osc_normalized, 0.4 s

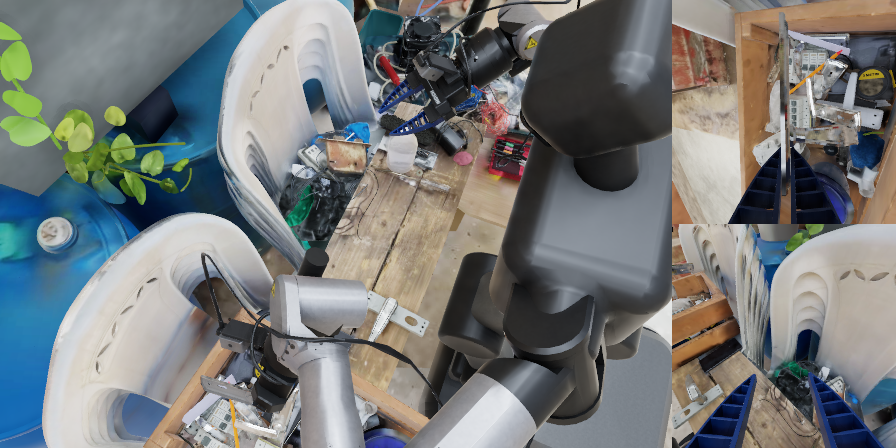R 314 -177 333, 64 60 -48, 66 -75 -5, 51. L 335 378 288, 16 46 -87, -6 -88 -47, 7. Camera 196 433 1295, 14 -36 -92, -94 -35 0

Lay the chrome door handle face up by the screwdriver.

[-0.008, 0.046, 0.025, 0.008, 0.000, 0.028, 0.02, -0.006, -0.011, 0.038, 0.000, 0.000, 0.000, 1.00]
